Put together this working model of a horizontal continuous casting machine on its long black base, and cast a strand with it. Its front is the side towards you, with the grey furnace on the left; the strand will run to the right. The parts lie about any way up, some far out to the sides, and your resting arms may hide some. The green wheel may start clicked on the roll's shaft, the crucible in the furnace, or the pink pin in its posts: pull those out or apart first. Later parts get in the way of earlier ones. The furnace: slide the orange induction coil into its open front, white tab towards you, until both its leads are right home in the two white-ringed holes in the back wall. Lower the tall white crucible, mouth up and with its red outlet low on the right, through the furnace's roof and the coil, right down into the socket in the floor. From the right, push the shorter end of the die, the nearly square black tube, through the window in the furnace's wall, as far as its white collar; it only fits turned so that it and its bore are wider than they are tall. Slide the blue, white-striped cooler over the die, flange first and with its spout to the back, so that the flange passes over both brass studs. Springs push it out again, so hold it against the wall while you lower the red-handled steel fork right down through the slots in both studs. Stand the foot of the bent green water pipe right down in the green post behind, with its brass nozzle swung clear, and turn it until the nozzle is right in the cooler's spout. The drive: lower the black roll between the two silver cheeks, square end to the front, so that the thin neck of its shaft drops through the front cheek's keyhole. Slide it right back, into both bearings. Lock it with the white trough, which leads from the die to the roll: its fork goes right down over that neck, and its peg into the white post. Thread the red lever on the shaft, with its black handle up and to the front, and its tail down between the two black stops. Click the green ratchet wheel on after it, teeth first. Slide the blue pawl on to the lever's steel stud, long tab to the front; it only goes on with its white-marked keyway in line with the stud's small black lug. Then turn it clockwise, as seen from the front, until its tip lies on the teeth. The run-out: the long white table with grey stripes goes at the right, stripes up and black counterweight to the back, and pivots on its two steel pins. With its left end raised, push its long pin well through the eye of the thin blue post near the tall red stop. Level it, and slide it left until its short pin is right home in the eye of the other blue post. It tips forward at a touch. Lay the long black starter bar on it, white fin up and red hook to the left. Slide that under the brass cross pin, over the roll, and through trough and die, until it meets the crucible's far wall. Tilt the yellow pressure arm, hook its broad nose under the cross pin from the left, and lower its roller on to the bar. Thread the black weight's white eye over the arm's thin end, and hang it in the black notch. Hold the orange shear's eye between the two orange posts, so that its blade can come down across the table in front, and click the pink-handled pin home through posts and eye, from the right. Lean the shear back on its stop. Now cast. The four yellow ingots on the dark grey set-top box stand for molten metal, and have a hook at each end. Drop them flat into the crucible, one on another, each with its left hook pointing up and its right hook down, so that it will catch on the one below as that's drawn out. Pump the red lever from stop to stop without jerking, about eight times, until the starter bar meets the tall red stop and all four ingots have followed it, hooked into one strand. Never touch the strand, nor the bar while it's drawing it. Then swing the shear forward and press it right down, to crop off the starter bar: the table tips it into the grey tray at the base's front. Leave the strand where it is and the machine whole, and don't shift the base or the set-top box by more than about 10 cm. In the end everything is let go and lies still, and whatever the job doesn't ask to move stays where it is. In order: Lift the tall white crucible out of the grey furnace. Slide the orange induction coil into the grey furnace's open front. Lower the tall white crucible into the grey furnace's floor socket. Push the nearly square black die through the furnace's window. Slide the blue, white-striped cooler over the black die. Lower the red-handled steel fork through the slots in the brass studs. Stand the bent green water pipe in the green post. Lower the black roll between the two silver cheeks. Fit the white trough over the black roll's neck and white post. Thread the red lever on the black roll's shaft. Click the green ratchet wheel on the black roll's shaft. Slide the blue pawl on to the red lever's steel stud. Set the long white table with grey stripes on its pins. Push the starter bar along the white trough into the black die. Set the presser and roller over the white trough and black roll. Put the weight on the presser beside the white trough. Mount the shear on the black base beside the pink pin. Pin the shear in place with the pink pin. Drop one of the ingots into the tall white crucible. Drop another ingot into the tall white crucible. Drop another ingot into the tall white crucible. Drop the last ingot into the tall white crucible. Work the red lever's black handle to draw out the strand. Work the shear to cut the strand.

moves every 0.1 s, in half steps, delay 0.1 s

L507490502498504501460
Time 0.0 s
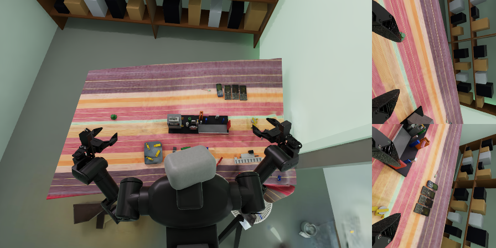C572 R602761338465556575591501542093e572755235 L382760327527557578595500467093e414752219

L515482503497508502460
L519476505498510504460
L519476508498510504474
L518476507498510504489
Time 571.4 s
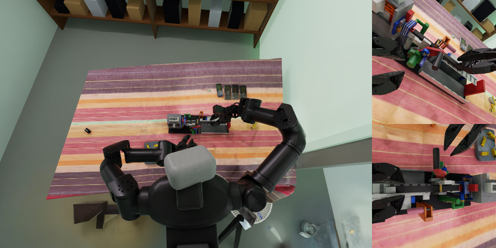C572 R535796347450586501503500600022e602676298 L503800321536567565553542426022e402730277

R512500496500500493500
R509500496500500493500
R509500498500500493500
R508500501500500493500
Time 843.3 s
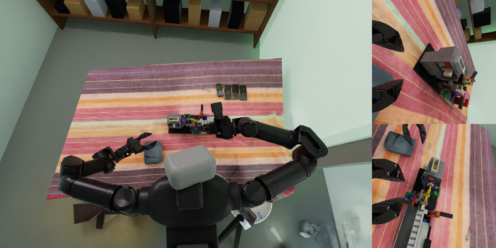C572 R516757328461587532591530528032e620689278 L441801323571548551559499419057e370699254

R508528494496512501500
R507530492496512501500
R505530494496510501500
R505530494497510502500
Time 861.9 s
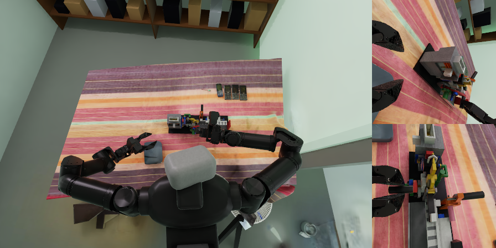C572 R513790331469589534594534497015e612706282 L441801323571548551559499419057e370699254

R508504501
R508504501
R508504501
R508504501
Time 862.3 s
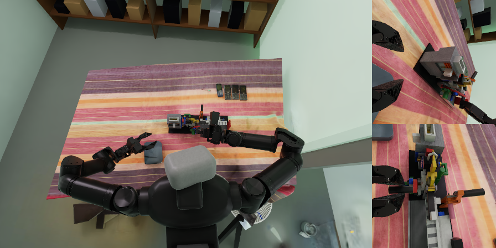C572 R514791330469588534594534497015e613706281 L441801323571548551559499419057e370699254

R508504501
R508504501
R506504501
hold
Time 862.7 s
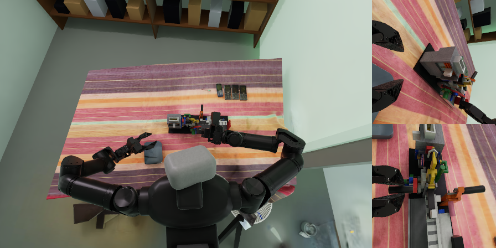C572 R516791330469588534594534497015e613705280 L441801323571548551559499419057e370699254

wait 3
R494494502
R487490502
R477486503
R470484503
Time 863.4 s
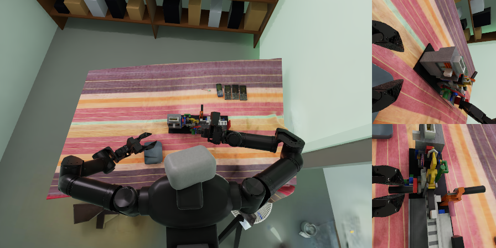C572 R515791330469589534594534497015e613706281 L441801323571548551559499419057e370699254

R474486502
R473490501
R471492502
R468492501
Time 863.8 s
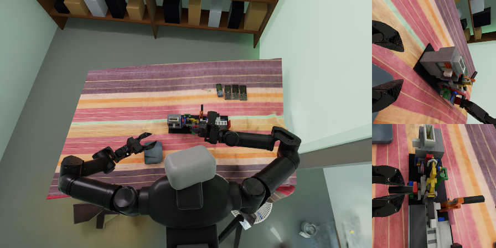C572 R509789331469589535594534497015e610707284 L441801323571548551559499419057e370699254

R476494501
R476498501
R471500502
R468502501
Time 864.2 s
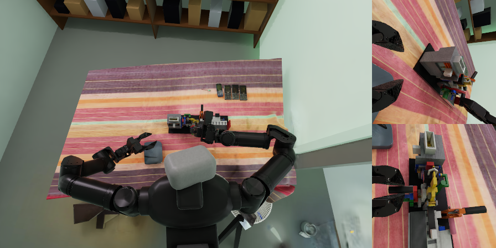C572 R504788331469589534594534497015e606709287 L441801323571548551559499419057e370699254

R476502501
R476506501
R474508502
R472510499
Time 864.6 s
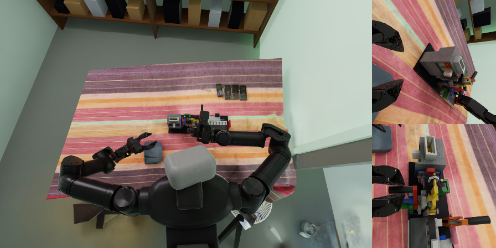C572 R499789331469588534594534497015e602711290 L441801323571548551559499419057e370699254

R477508500
R477512500
R478516501
R477518500
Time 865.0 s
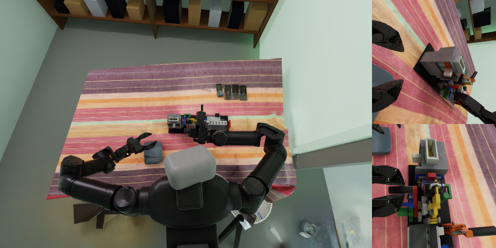C572 R494791331469588535594534497015e598714292 L441801323571548551559499419057e370699254

R480516500
R482518499
R482522499
R484520499
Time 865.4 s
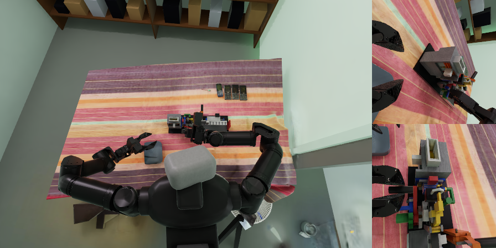C572 R490795332469588535594534497015e594716293 L441801323571548551559499419057e370699254

R492510499
R496502498
R502496499
R506490498
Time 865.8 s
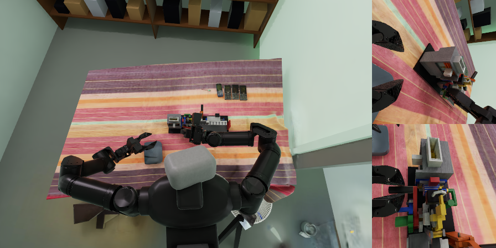C572 R489797332469588535594534497015e593717294 L441801323571548551559499419057e370699254

R512484499
R514480499
R517478499
R520478500
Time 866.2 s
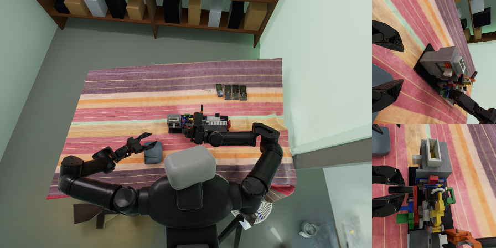C572 R491794331469588535594535497015e595716293 L441801323571548551559499419057e370699254

R518482501
R520484500
R523484500
R523486500
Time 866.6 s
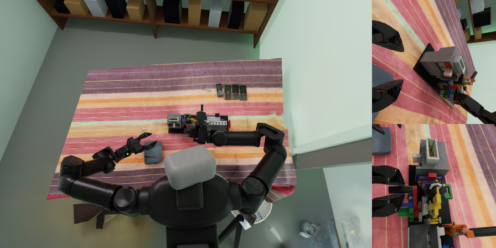C572 R495791331469588534594534497015e599713291 L441801323571548551559499419057e370699254

R526488501
R528488501
R526490501
R526494501
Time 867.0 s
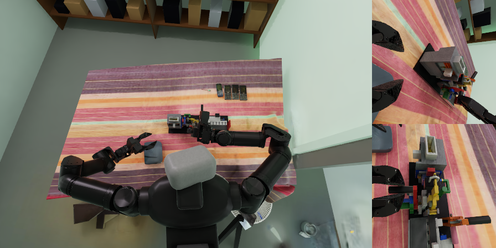C572 R500789331469588534594534497015e603711289 L441801323571548551559499419057e370699254

R527496502
R528496501
R518498501
R514500502
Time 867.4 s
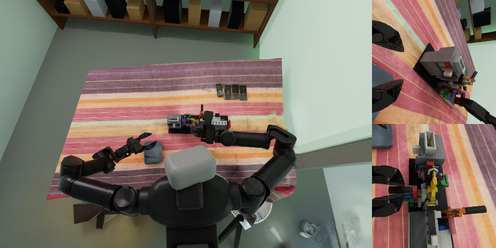C572 R505788331469588534594534497015e607709286 L441801323571548551559499419057e370699254

R516500501
R520502500
R517502499
R513500500
